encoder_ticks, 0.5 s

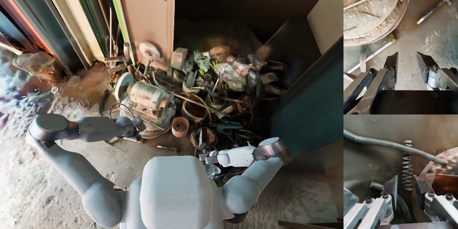R joints -6 41 -103 84 16 -5 8, 325 -233 25, 30 33 -90, 91 18 37, 26. L joints -47 -47 119 -111 -102 33 -10, 389 190 269, 11 -13 -99, -76 -65 0, 29. Camera 10 18 1503, 39 -3 -92, -3 -100 2
1985,2518,877,3006,2224,1986,2136,26,1512,1513,3397,784,891,2419,1937,29

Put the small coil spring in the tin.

1969,2538,884,2970,2233,2000,2142,23,1512,1513,3397,784,891,2419,1937,30
